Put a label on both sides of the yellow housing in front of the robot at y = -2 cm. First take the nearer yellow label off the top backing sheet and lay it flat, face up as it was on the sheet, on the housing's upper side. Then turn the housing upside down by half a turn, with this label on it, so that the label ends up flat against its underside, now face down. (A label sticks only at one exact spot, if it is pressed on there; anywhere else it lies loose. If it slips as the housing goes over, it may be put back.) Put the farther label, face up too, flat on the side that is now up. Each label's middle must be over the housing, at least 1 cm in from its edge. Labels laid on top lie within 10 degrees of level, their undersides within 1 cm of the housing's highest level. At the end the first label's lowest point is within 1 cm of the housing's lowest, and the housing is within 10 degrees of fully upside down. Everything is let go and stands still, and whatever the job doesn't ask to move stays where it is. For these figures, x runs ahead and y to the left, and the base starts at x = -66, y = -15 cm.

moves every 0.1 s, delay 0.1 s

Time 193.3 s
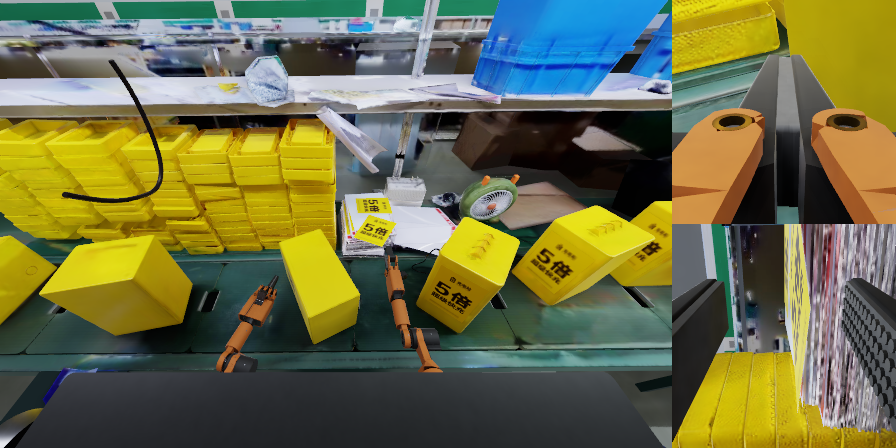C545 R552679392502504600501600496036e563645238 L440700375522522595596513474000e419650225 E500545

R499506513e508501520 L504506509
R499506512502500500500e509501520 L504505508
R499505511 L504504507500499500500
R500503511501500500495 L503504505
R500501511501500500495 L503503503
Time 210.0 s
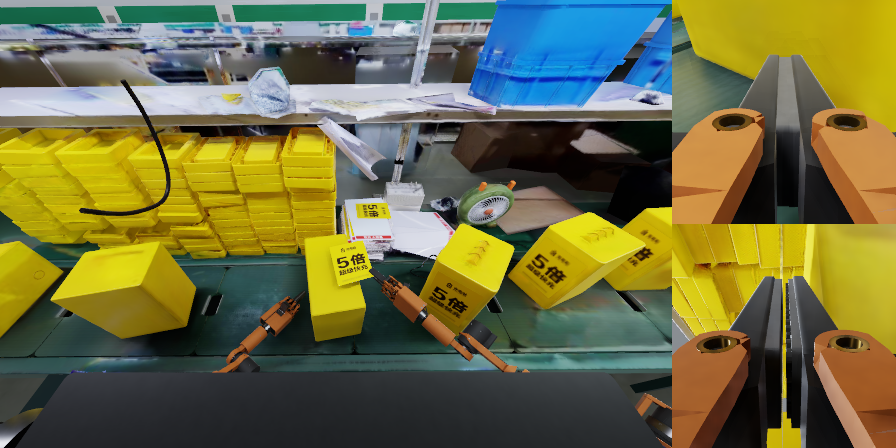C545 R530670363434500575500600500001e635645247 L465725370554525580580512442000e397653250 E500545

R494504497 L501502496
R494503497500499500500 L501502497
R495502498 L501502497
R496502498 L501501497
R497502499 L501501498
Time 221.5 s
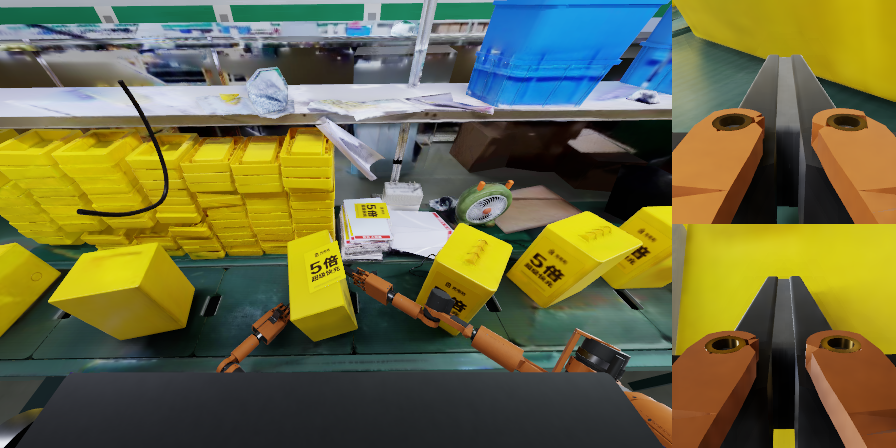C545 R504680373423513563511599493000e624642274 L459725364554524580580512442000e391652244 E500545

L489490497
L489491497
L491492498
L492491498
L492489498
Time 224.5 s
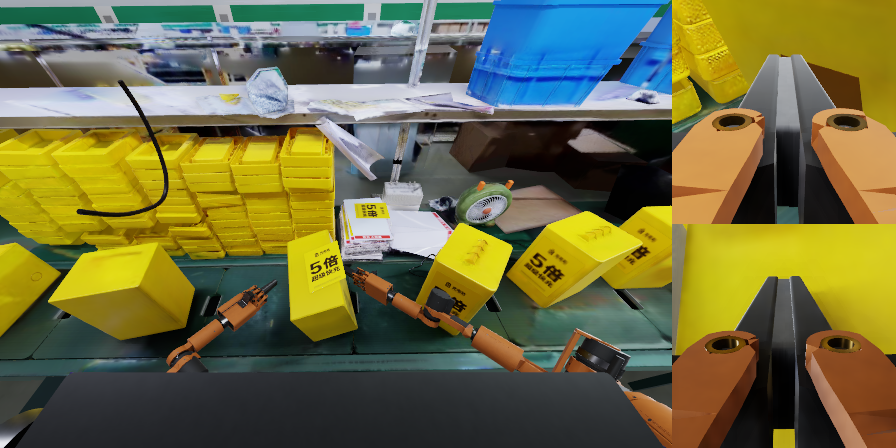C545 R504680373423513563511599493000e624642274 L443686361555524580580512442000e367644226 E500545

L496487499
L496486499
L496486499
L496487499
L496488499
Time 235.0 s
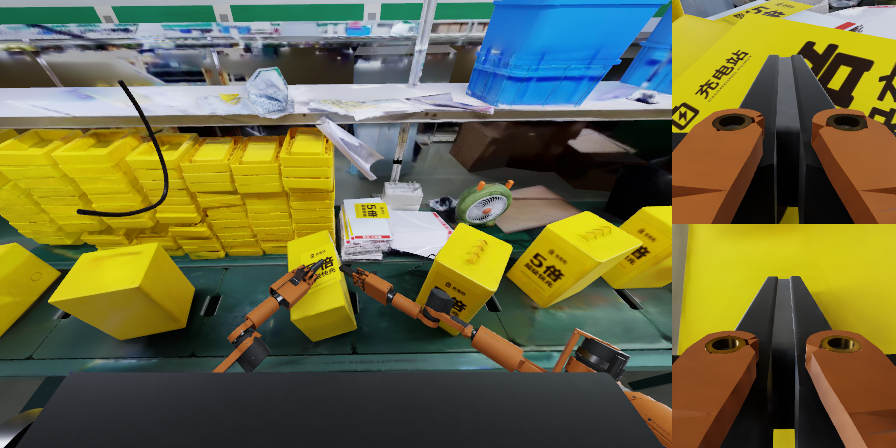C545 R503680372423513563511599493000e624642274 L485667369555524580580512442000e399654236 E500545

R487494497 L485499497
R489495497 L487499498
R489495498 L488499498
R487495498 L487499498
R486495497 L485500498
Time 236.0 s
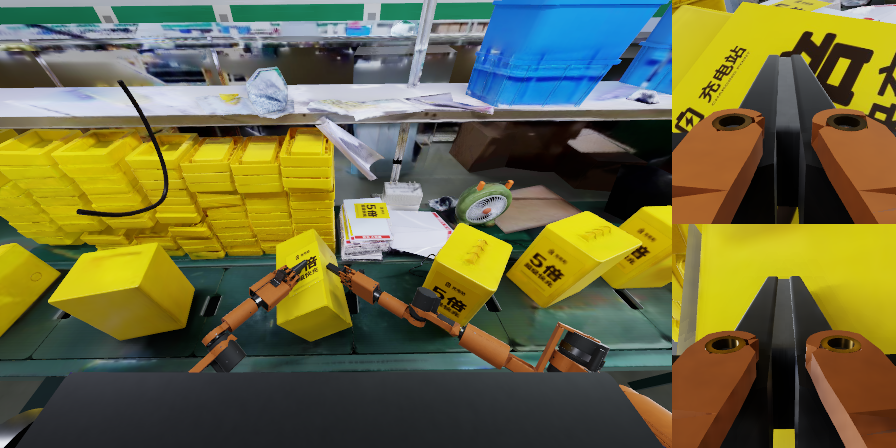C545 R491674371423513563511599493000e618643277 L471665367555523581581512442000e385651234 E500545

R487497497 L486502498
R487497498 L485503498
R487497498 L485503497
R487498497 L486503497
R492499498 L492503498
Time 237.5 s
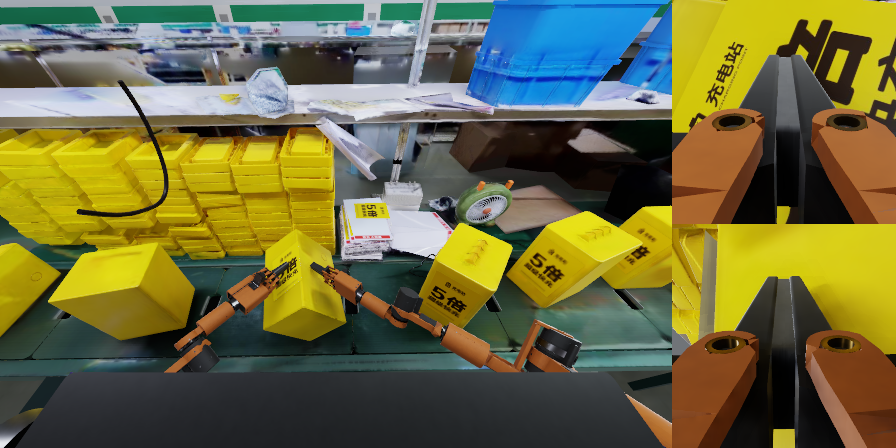C545 R478671369423512562510599494000e608644279 L457665365554523581581512442000e371647231 E500545

R495501498 L496503498
R496501499 L496504498
R496501499 L496504498
R496502498 L497504498
R497501498 L497504498
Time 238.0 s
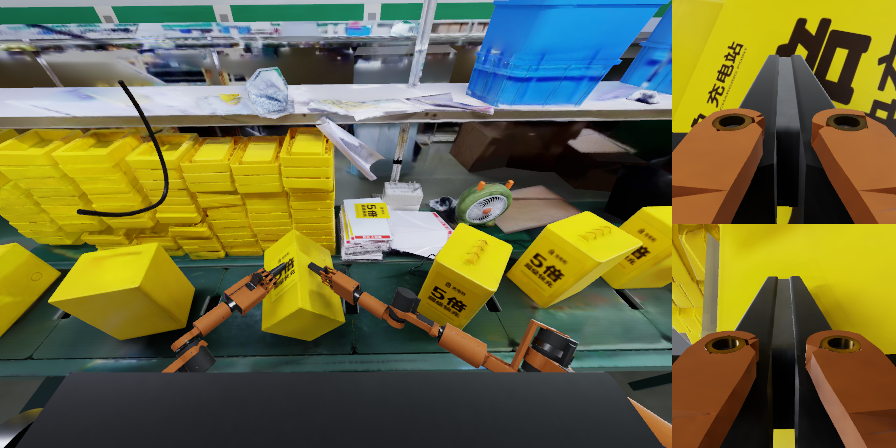C545 R476670368423512562510599494000e607644279 L454665365554523581581513442000e370646230 E500545

R497501499 L497503499
R497502499 L498503499
R498502499 L499503499
R498501499 L498504498
R497501499 L498504498
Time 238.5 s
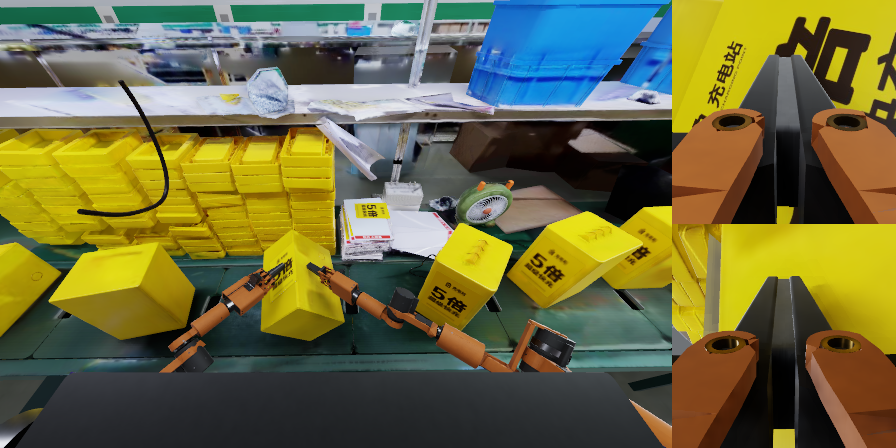C545 R475670368422511562510599494000e606644279 L453666364554523581581513442000e369645230 E500545

R497502499 L498504499
R498502499 L498504498
R497501498 L498504498
R497502498 L498504499
R498502499 L498504499
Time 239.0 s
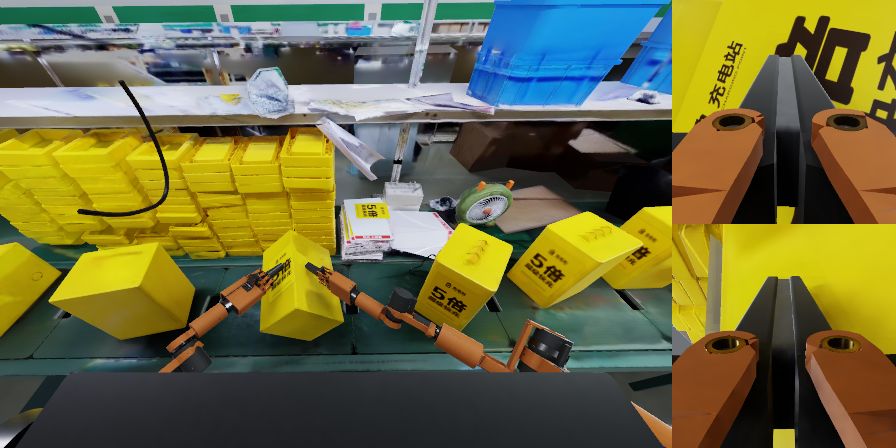C545 R474670368422511562510599494000e605645279 L452666364554523581581513442000e368645229 E500545

R498502499 L498504498
R499502499 L499504498
L500503499
L500503499
L500504499
L500503499
L501503499
L501504499
L500503499
R497501498 L496503498
R494500498 L493504497
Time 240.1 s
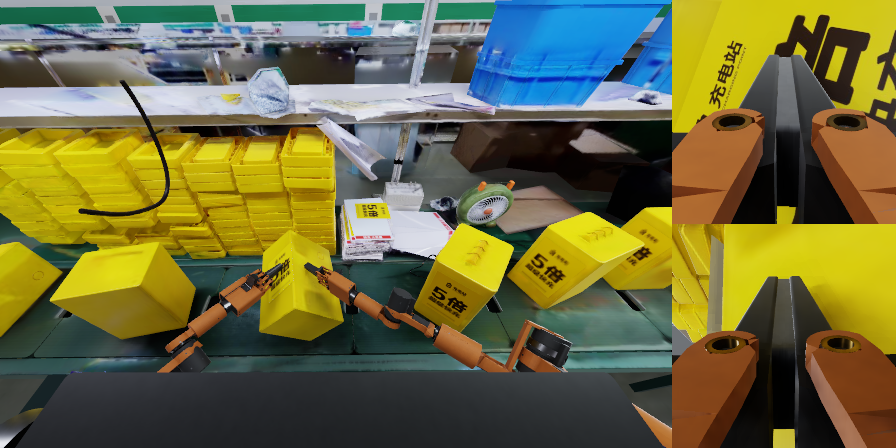C545 R473670368422511562510599494000e604645279 L451666364554523581581513442000e367645229 E500545

R491500497 L490505496
R489500497 L487505495
R490500498 L489504496
R492500498 L492504496
R493500498 L492503497
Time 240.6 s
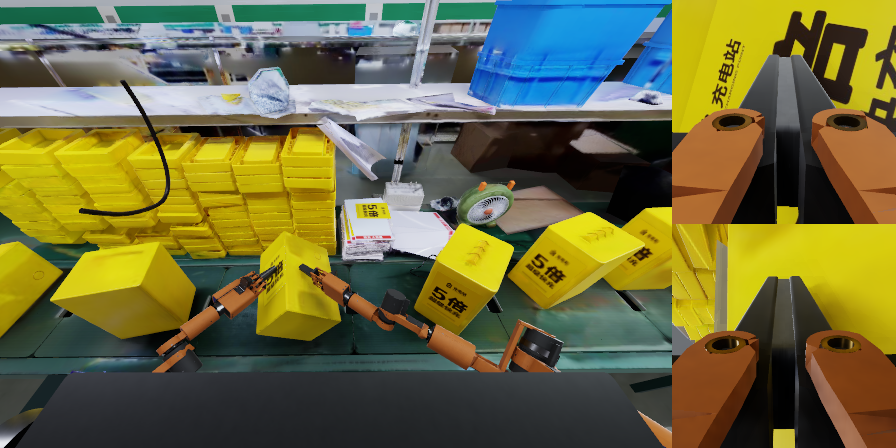C545 R468670366422512562510599493000e601645279 L446668363554523581581513442000e364643227 E500545

R502501500 L496503498
R511502502 L499502499
R515503503
R515503503
R514503503
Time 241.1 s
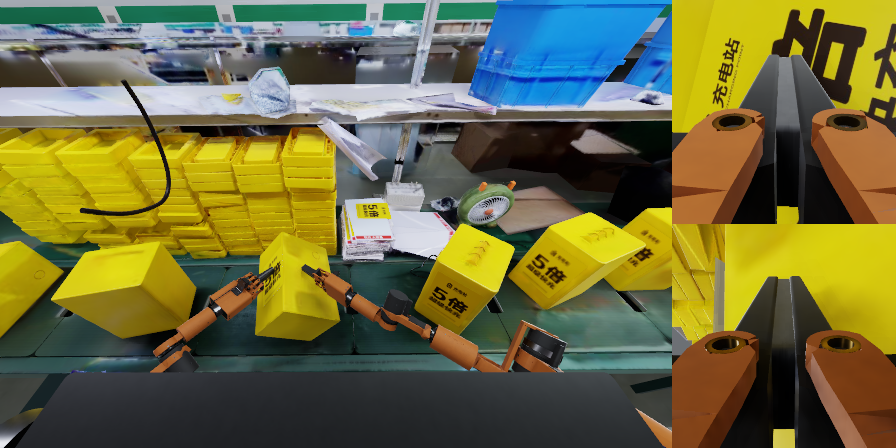C545 R472671367423512562511599493000e603645279 L444669362554524581581513442000e362642227 E500545

R515503503
R510502502
R509505502
R511508502500500499500
R512509502
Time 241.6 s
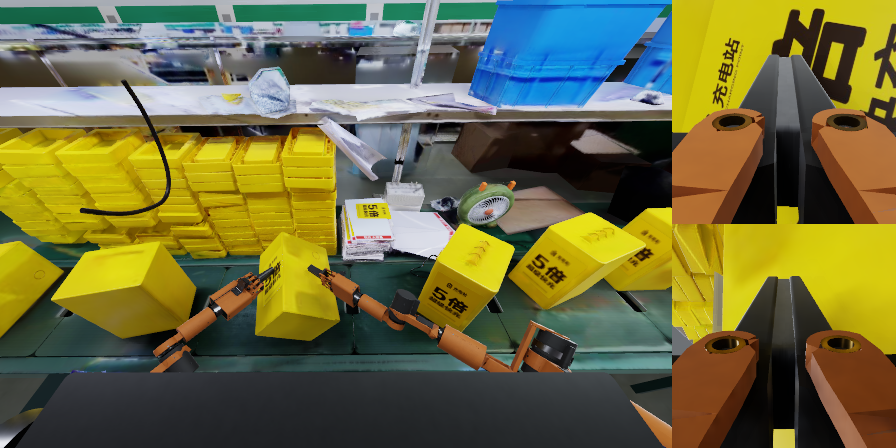C545 R477673367422513562511599493000e607645278 L444669362554524581581513442000e362642227 E500545

R512508503
R512508502501501499500
R512509502
R510508502
R510508503
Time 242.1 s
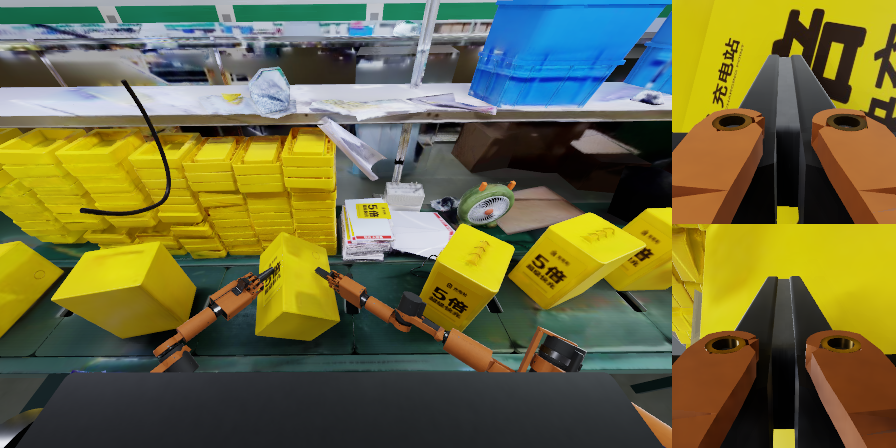C545 R483678368423513562512599494000e610646275 L444669362554524581581513442000e362642227 E500545

R511509503
R511510502500500499500 L501501499
R511510502e505499499
R511510502
R511510502499501499500
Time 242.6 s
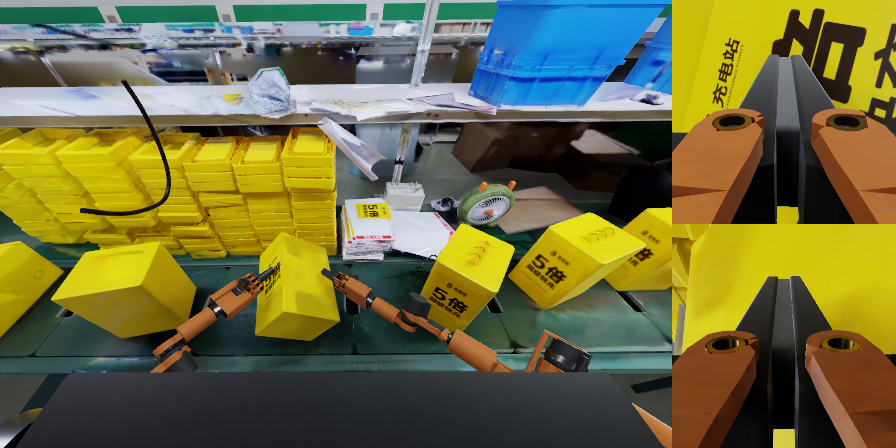C545 R488683369423514562513599495000e611646274 L444669362554524581581513442000e362642226 E500545

R511510502
R511510503
R510510502
R511510502
R511510502500501499500
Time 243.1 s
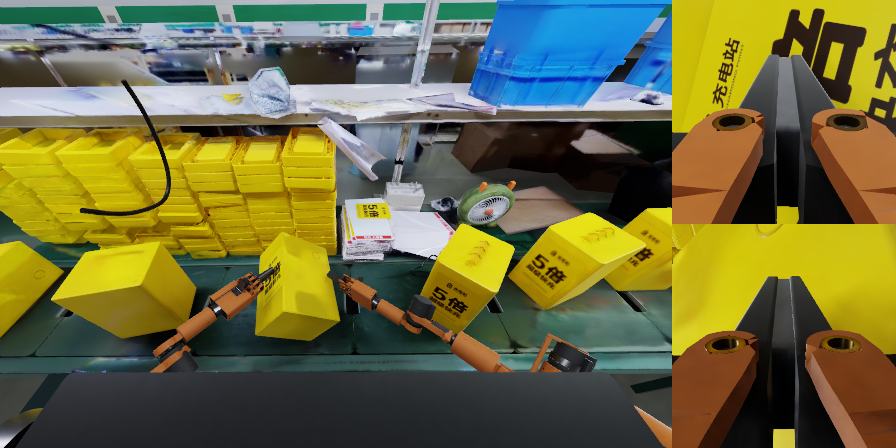C545 R494688370423515562514599494000e612646272 L444669362554524581581513442000e362642226 E500545

R511510502
R511510502
R511509503
R509511502501501499500
R508512502
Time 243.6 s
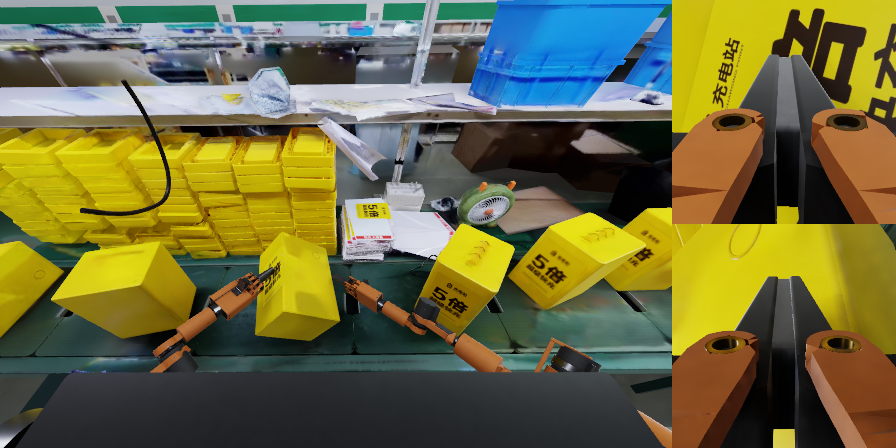C545 R499694372424516564516599494000e612647270 L444669362554524581581513442000e362642226 E500545

R507513501
R507512501
R507512501
R507513501500500499500
R505508501
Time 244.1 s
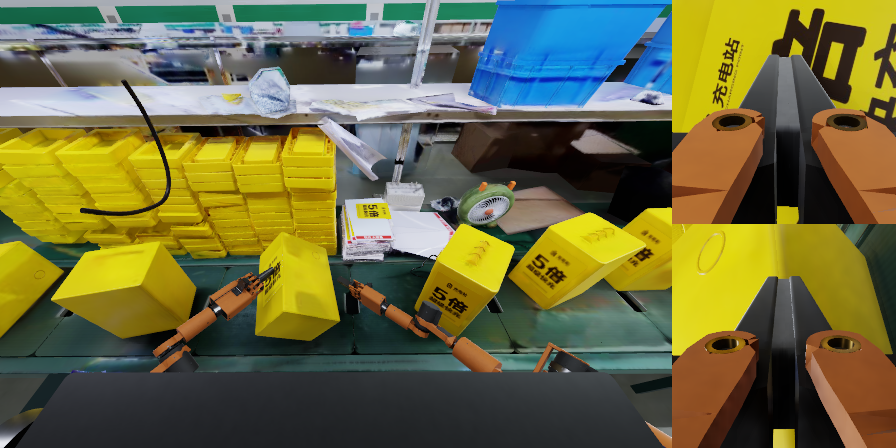C545 R503700372425516564516599494000e609648268 L444669362554524581581513442000e362642226 E500545

R501508501
R497511500
R496511500e484503496
R496510500
R497510500
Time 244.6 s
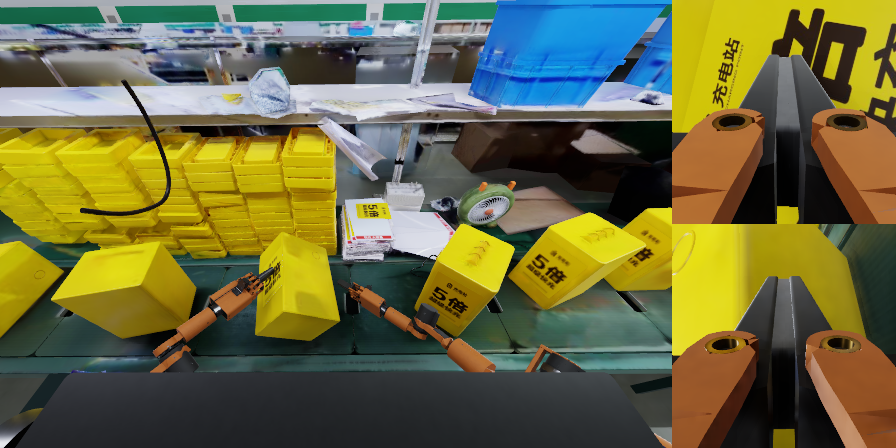C545 R502705372425516564517598495000e605649268 L444669362554524581581513442000e363642226 E500545

R497508500
R498506500
R497505500
R496504500
R495502500
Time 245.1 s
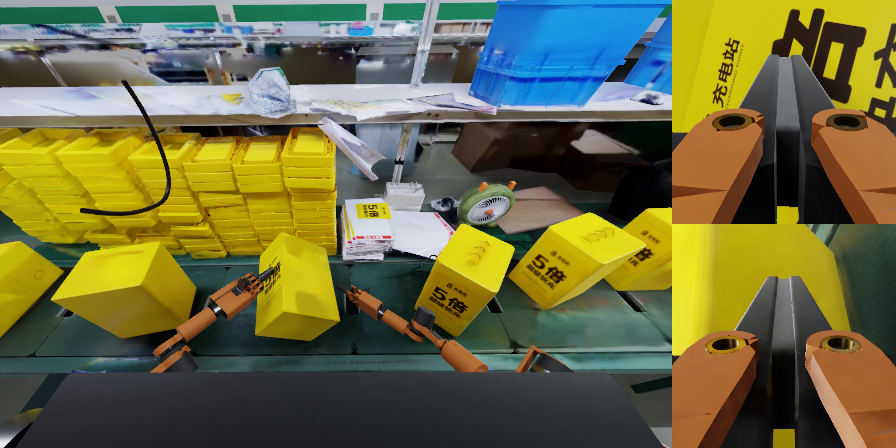C545 R500709372425517564517598494000e599650268 L444669362554524581581513442000e362642227 E500545

R495502500
R496503500
R497502500 Le496498503
R497502500 Le496498503
R497502500
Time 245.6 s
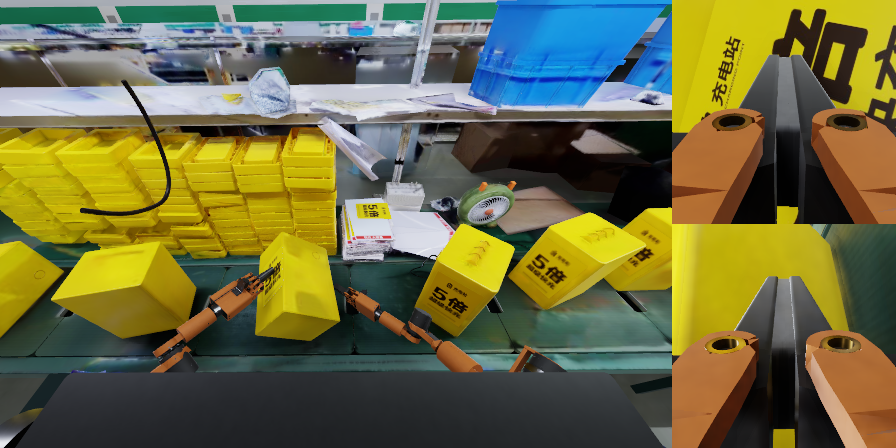C545 R498711371425517564517598494000e597650268 L444669362554524581581512442000e362642227 E500545

R498501500
R498501500
R499501501
R499501500
R499501500
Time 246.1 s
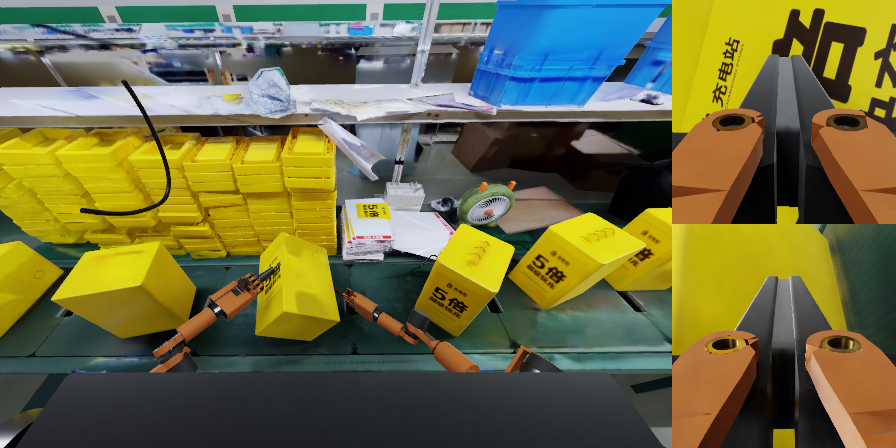C545 R497712371425517564517598494000e594650268 L444669362554524581581512442000e362641227 E500545

R498501500
R498501501
R499501501
R499501500
R499501500
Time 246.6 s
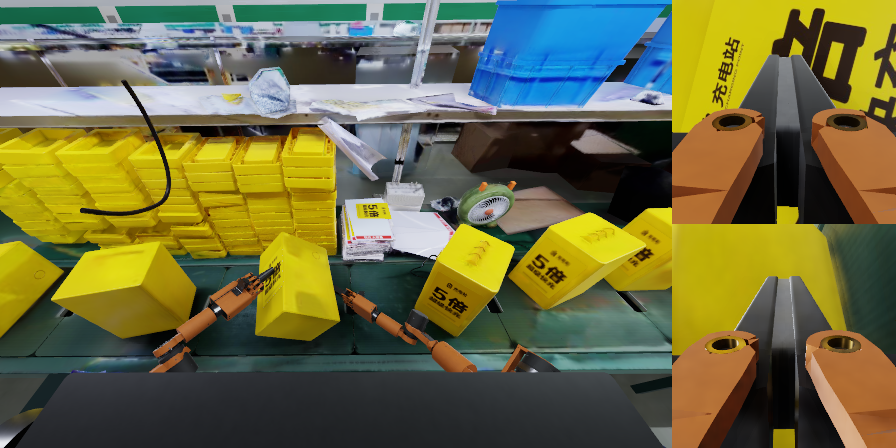C545 R496713371425517564517598494000e593649269 L444669362554524581581512442000e362641227 E500545

R498501501
R499502500
R499501500
hold
hold
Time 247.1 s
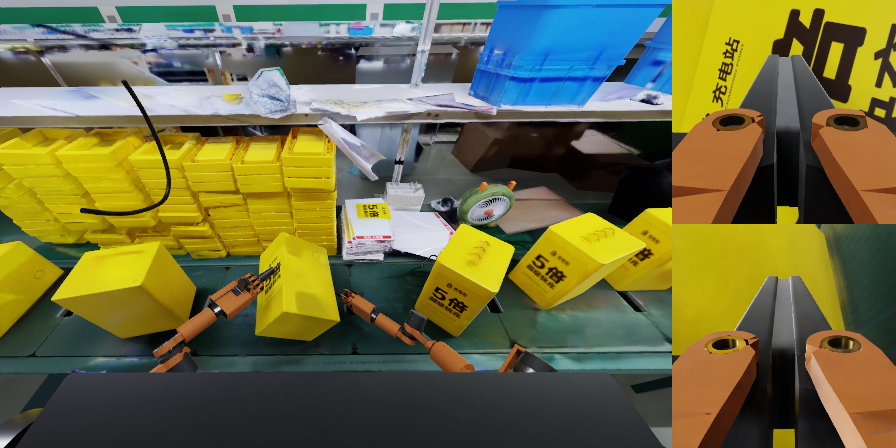C545 R495713370425517563517598494000e592649269 L444669362554524581581512442000e362641227 E500545

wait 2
R500499500
R499498500
R499498500
R498498500
R498499499
R498499499
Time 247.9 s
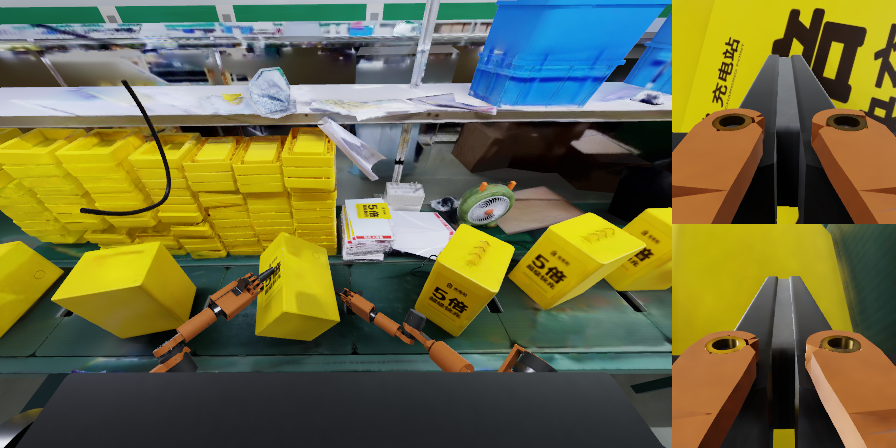C545 R494712371425516564516598494000e591649269 L444669362554524581581512442000e362641227 E500545

R499499499
R499499500
R499499500
R499498499
R499498499
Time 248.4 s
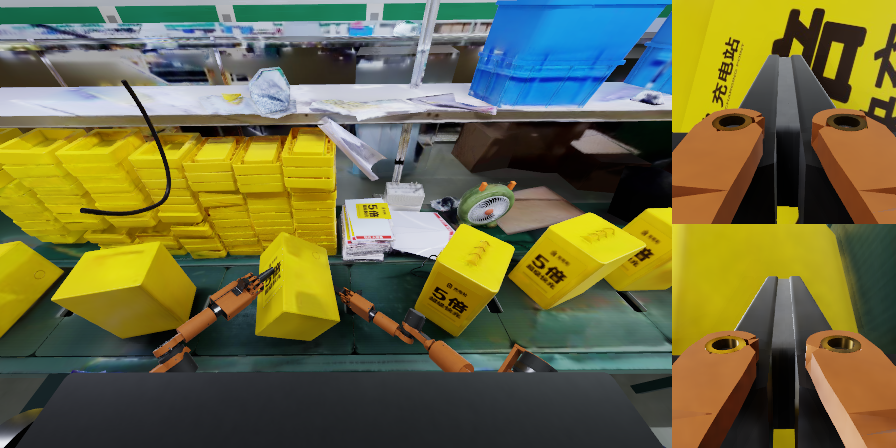C545 R493710371425516564516599495000e592649269 L444669362554524581581512442000e362641227 E500545

R499499499
R498499499
R498499499
R498499500
hold
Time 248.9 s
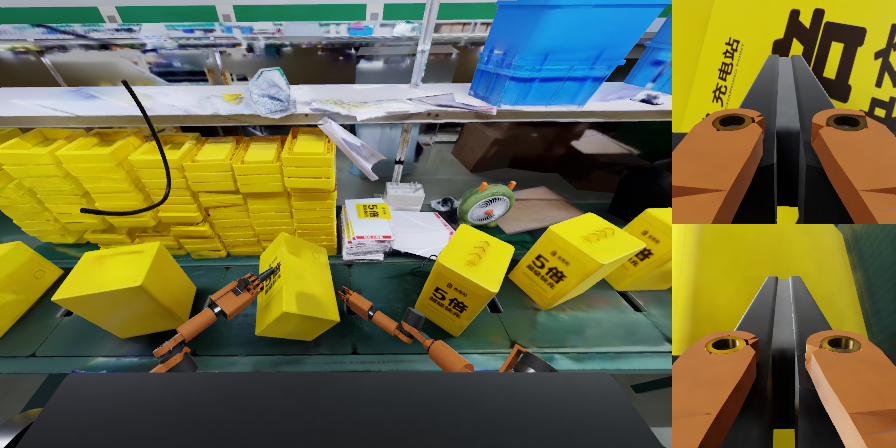C545 R492710372425516564516599495000e592649269 L444669362554524581581512442000e362641227 E500545

R499499499
R499499499
R498499499
R500500500
R500500500
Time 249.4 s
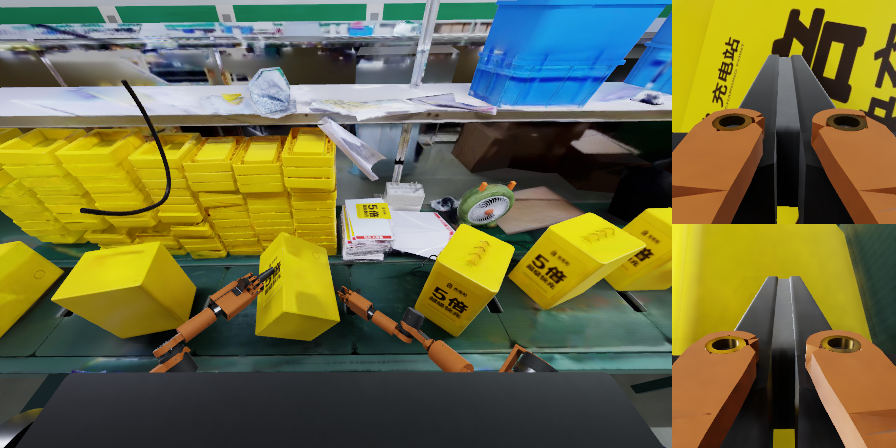C545 R492709372425516564516599495000e592649269 L444669362554524581581512442000e362641227 E500545

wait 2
R498498499 L498502499
R496496499 L495504498
R494495499 L492506498
R494496499 L491506498
R494496498 L491506498
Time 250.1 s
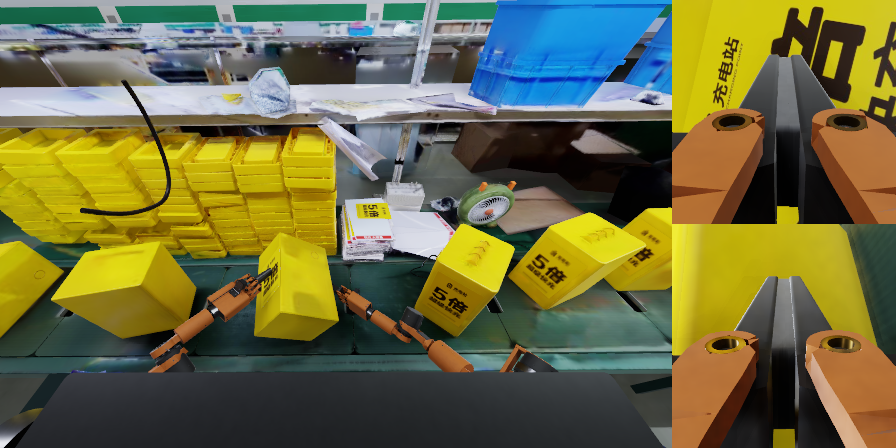C545 R490708372425517564517598494000e592650268 L441670361554523581581512442000e361641226 E500545

R495496498 L492506498
R496497499 L493505498
R496497499 L494505498
R496497498 L494505498
R497498499 L495504498
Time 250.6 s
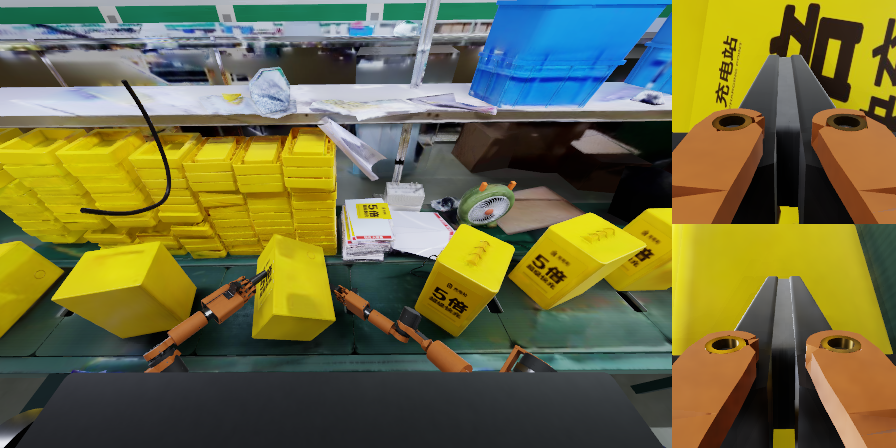C545 R488707371425517564517598494000e592650268 L437672361554524581581513442000e359639224 E500545

R497498499 L496503498
R497498499 L497503499
R497499499 L498504499
R498499499 L498503498
R498499499 L498503498
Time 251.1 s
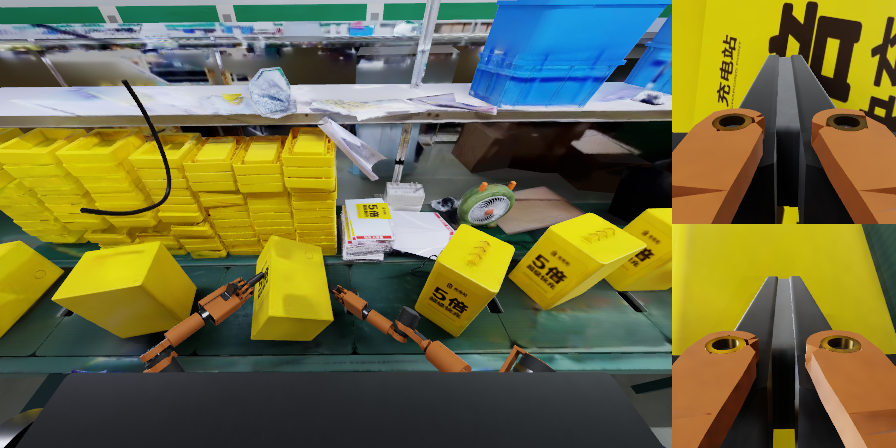C545 R487706371425517564517598494000e592650268 L434674360554524581581513442000e358639223 E500545

R498498499 L498503499
R498498499 L499502499
R498499500 L499502499
L499501499
R498499499 L500501499
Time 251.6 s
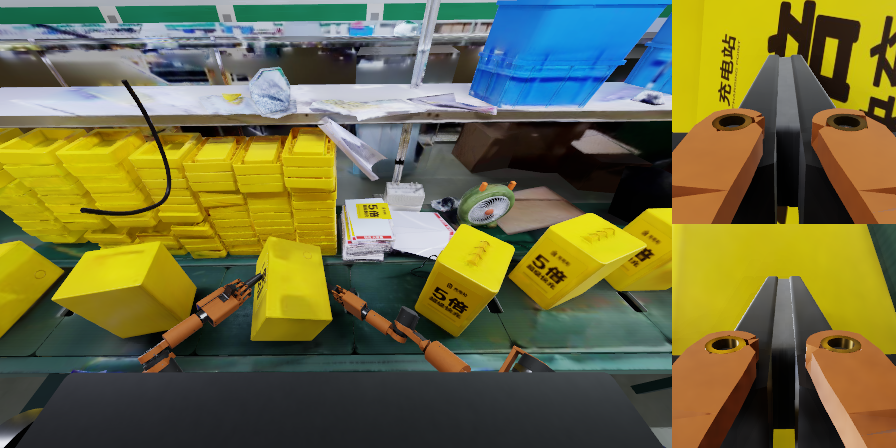C545 R486706370425517564517598494000e591650268 L433675360554525581581513442000e358639223 E500545

hold
R499499499 L500501499
hold
R499498500 L500501499
R499498500 L500501499
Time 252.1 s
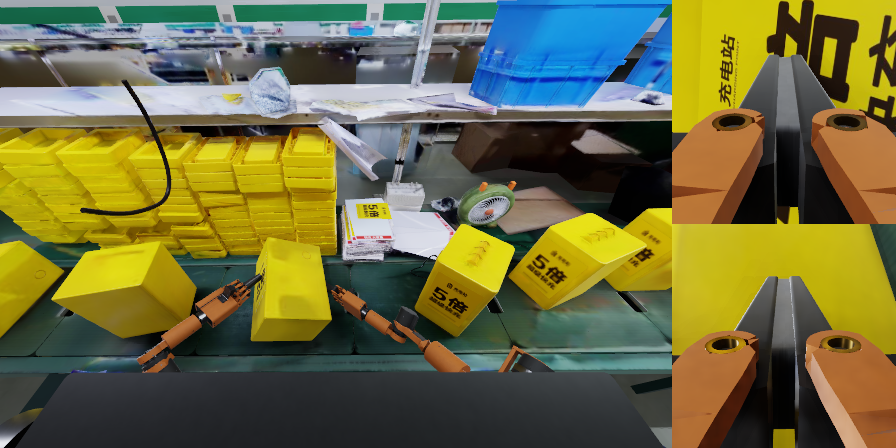C545 R486706370425517564517598494000e591650268 L432676360554525581581513442000e358638222 E500545

R498499499 L500501499
L500501499
R499499500 L500501499
R499498500 L500500499
hold
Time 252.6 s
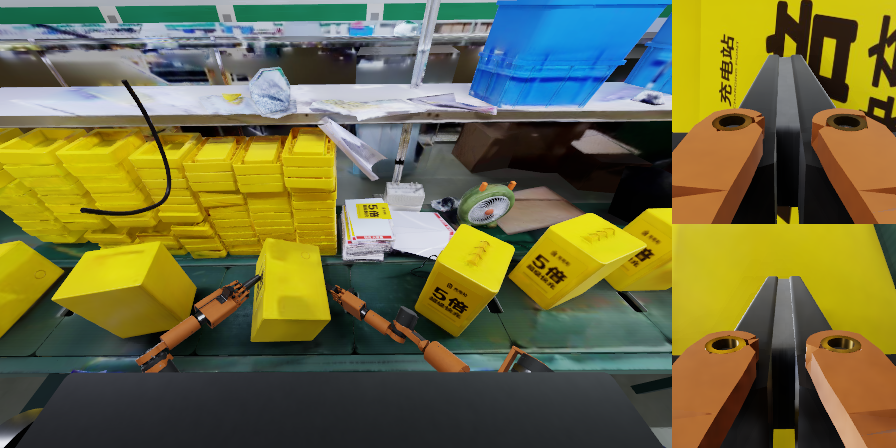C545 R485705370425517564517598494000e591650268 L431677359553525581581513442000e358638222 E500545

hold
L502499500
L502499500
L502500500
L502500500
L502499499
L502499499
L502499500
R498498500 L500502499
R495497499 L497505498
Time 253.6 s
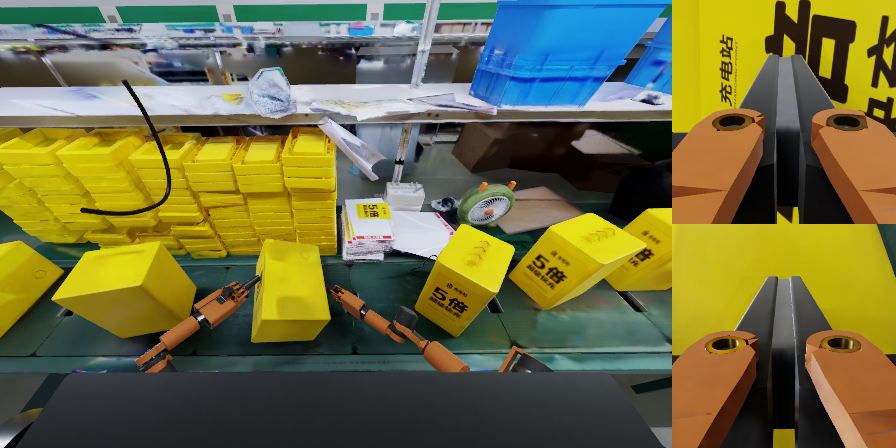C545 R485705370425517564517598494000e591650268 L430678359553525581581513442000e358638222 E500545

R493497498 L494507498
R492496498 L493507498
R492496498 L493507498
R495498499 L497504498
R496498499 L498503498
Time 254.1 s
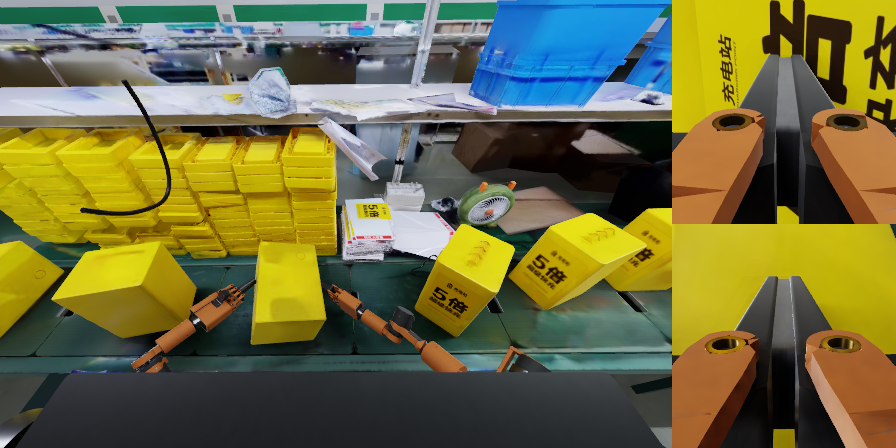C545 R482704370426517565517598494000e589650267 L425682358553526581581513443000e358638220 E500545

R495498499 L497503498
R495498499 L497504499
R495498499 L497504499
R496498499 L499502498
R496499499 L499502498
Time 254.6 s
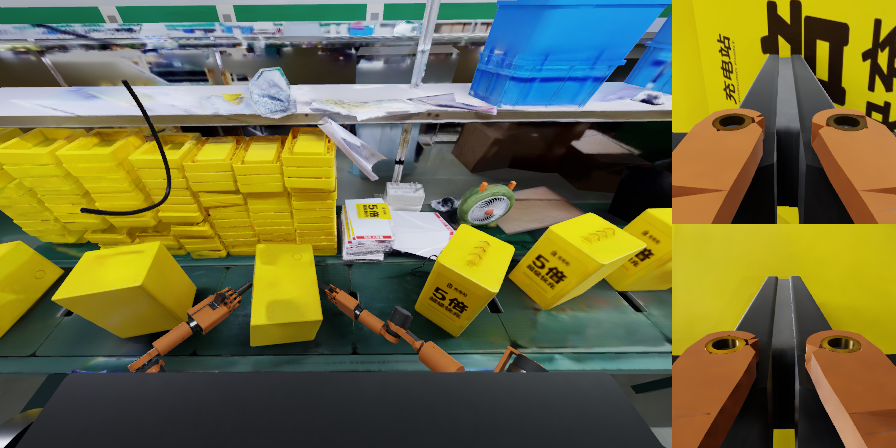C545 R480703370426517565517598494000e588650267 L422685358553526581581512443000e358638220 E500545

R497499499 L499502498
R496498499 L500502498
R497498499 L501502499
R497499499 L500501499
R497499499 L501501499
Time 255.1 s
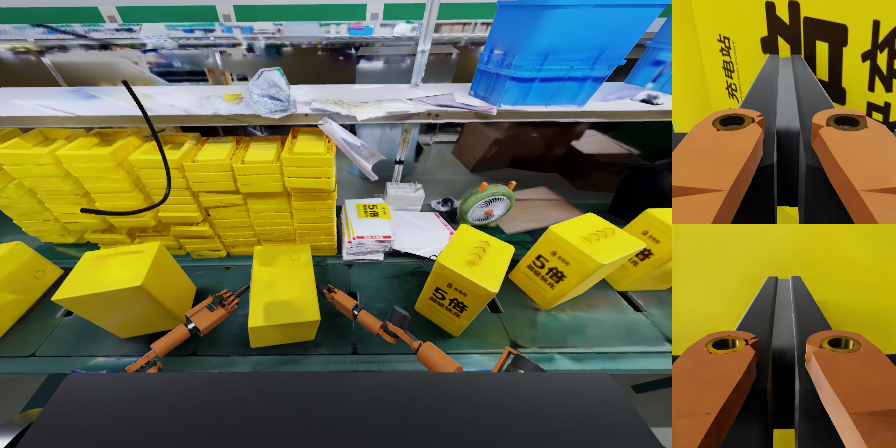C545 R479703369426517565517598494000e587650267 L420687357553527581581512443000e358637219 E500545

R497499499 L501501499
R498499499 L501500499
R498499499 L502500499
R498499500 L502499499
L503498499
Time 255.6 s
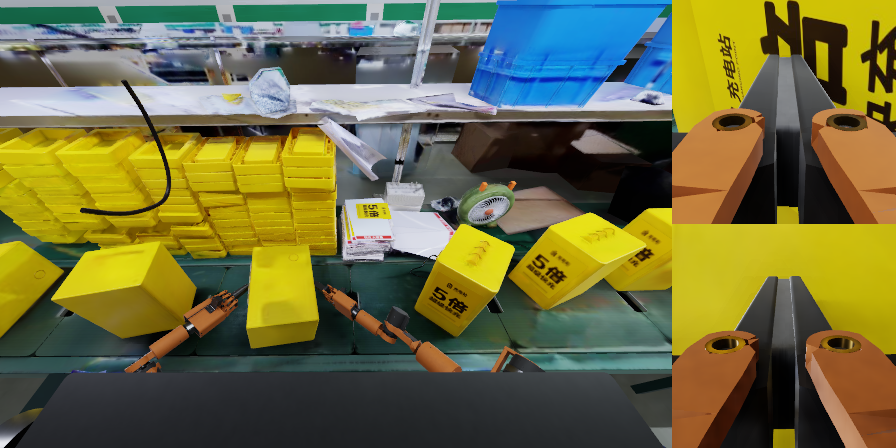C545 R478703369426517565517598494000e587650267 L418688357552527581581512443000e358637219 E500545

R499499499 L503499499
R498499499 L502499499
R498499499 L502499499
R498499499 L502499499
R498499500 L502499499
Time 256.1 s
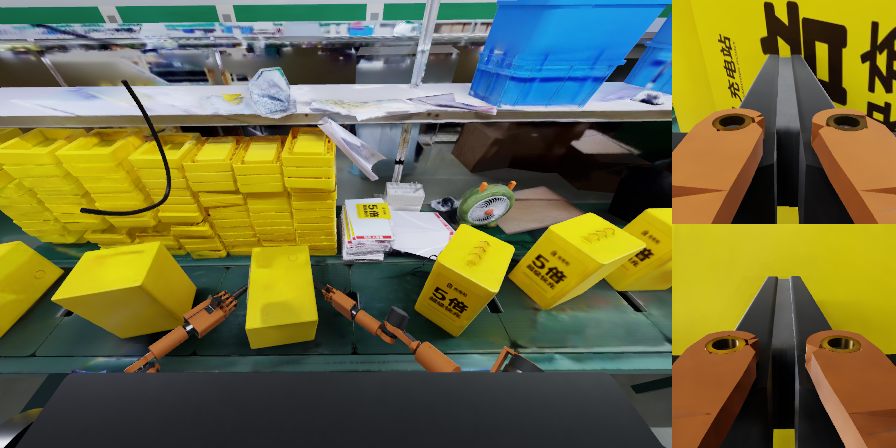C545 R477703369426517565517598494000e586650267 L418689357552527581581512443000e358637219 E500545

R498499499 L502500499
R498499499 L502499499
L502499499
R498499499 L502499499
L503499499
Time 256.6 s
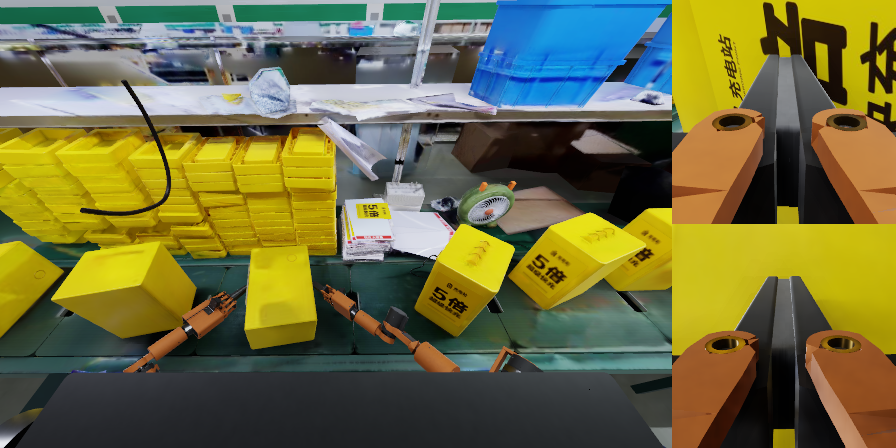C545 R477703369426517565517598494000e586650267 L417690356552527581581512443000e358637219 E500545

L504498500
L504497500
L504497500
L504498499
L504497499
L504497500
L504498500
R497499499 L501501499
R495498499 L498504498
R494498499 L498505498
R495499498 L499505498
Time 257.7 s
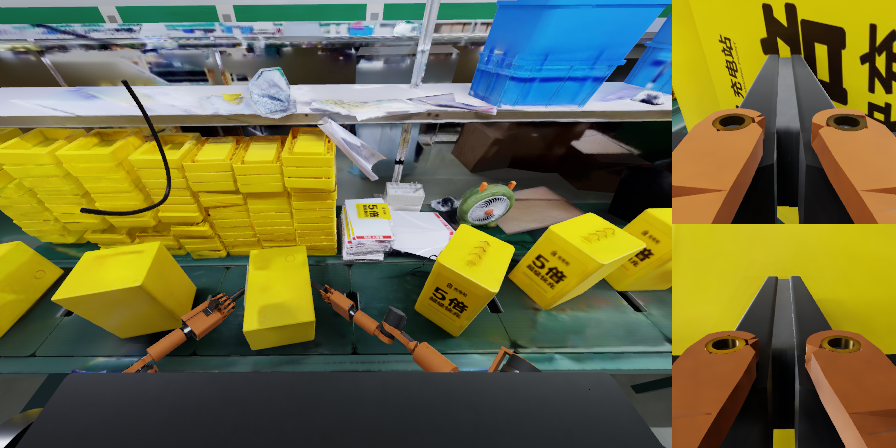C545 R475703369426517565517598494000e585650267 L415692356552527581581512443000e358638219 E500545

R495499498 L499504499
R495499499 L500503499
R496499499 L500503499
R497499499 L501501499
R497499499 L502500500
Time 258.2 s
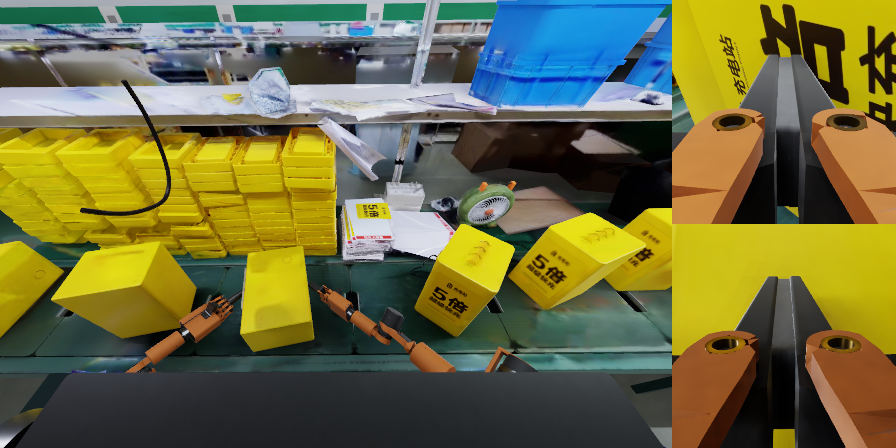C545 R474703368426517565517598494000e583649267 L412696355552527581582512443000e359638219 E500545

R497499499 L502501500
R498499499 L502501499
R498499499 L503501499
R498499500 L503501500
R498499499 L503501500
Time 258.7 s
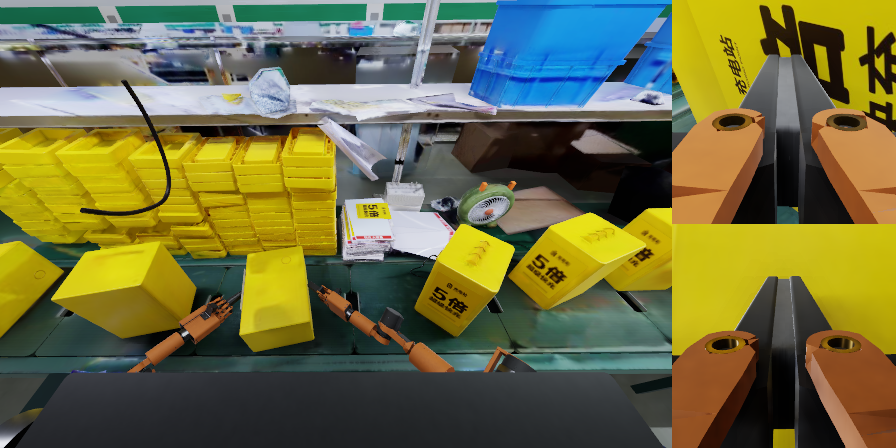C545 R473703368426517565517598494000e582649267 L412697355553527581581512443000e359638220 E500545

R498499499 L503501499
L502501499
L502501499
R498500499 L503501500
R498500499 L503502499
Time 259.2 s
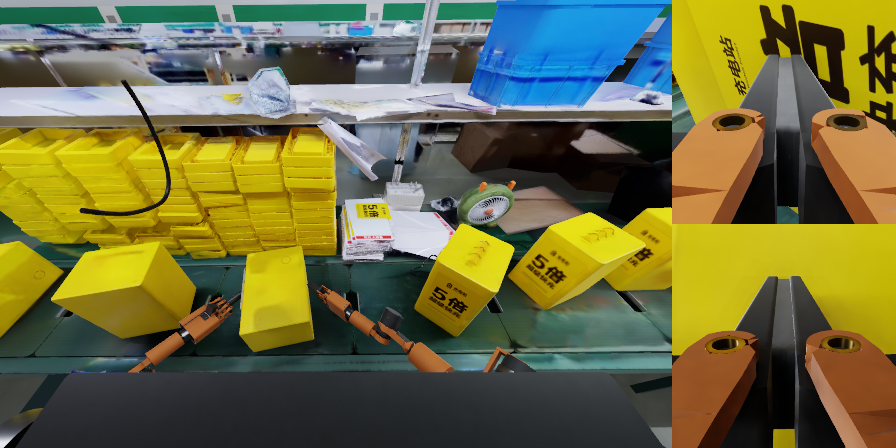C545 R473703368426517565517598493000e582649267 L411697355553526581581512443000e360639220 E500545

L503502499
R499499499 L503502499
L503502499
R499499499 L504502499
R499499499 L504501499
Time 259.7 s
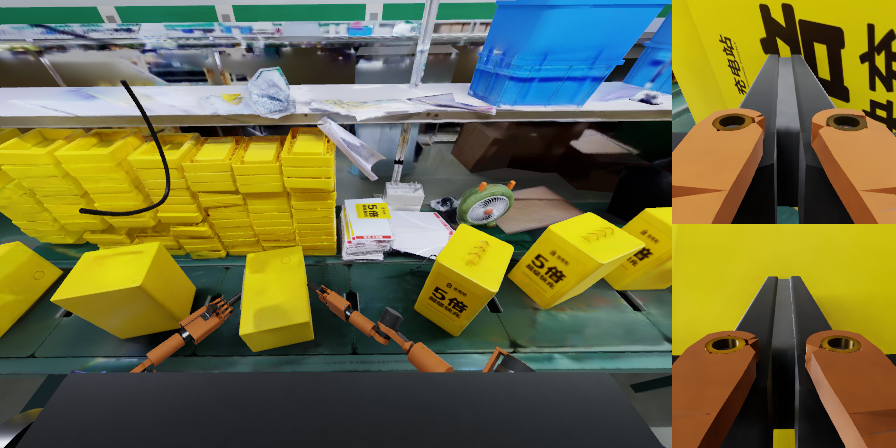C545 R472703368426517565517598493000e582649267 L411699355553526581582512443000e360639220 E500545

R498499499 L503501499
R498499499 L503502499
L503502499
L503500499
L503499499
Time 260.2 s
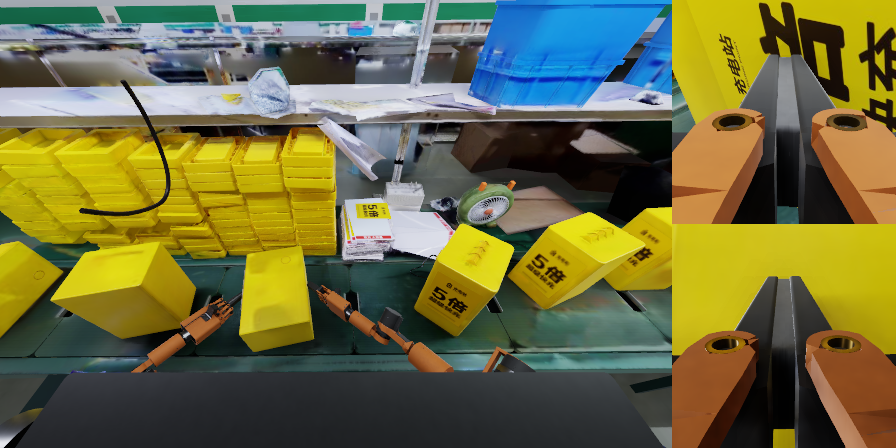C545 R472703368426517565517598493000e582649267 L411700355553526581581512443000e361640221 E500545

L503500499
L503500499
L503500499
L503499499
L503499499
L504499499
R502499499 L506499500
R504499499 L507499500
R508499499 L511499500501502499500
R511499500500500499500 L514499500
R513499500 L515499501
